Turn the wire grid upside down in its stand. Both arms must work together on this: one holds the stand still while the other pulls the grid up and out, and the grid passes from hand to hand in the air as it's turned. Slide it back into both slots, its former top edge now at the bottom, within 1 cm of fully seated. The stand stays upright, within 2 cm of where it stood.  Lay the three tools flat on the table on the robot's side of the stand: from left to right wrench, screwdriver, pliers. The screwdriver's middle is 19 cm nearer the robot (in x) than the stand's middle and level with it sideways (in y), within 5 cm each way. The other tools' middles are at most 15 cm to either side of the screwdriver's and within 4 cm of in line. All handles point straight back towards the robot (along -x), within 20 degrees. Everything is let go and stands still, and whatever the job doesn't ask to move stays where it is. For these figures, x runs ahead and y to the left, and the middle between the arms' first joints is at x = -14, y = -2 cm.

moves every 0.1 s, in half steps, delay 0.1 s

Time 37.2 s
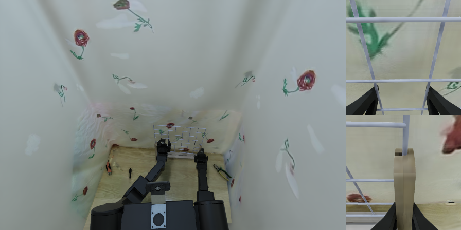C549 R554803416509537593600501491016e554775295 L483769427509515599600502491055e431765321

L509388495516502494490
L506398495516502494490
L510388496517504495490
L510378496517504495490
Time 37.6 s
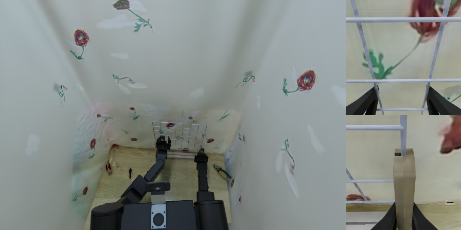C549 R554803416509537593600501490016e554775295 L483758426509512599600502491055e429763323

L509388498516502494490
L507390499513502494490e488472537
L507392499509502495490e487468543
L506402500510504496490
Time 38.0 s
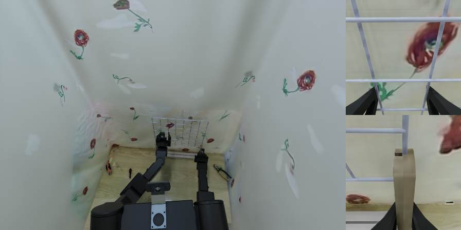C549 R554803416509537593600501490016e554775295 L484745425509510599600503491055e428761327

L500428482510502494490
L491460463507502496490
R499500501500500500540 L487474452504502496490
R499500501500500500540 L488484447503502495490
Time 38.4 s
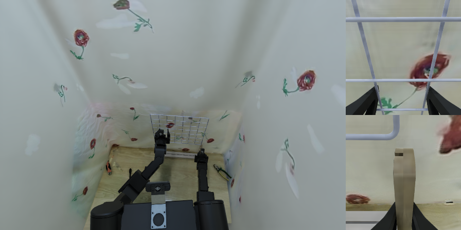C549 R554803416509537593600501490022e554775295 L481736422509506599600502491055e425760327

R497502500500500500540 L493496450503504482490
R499502499500498500534 L492504454500504470490
R496494471499498499520 L491514465496502466490
R492486443499500499509 L487512477499498469490
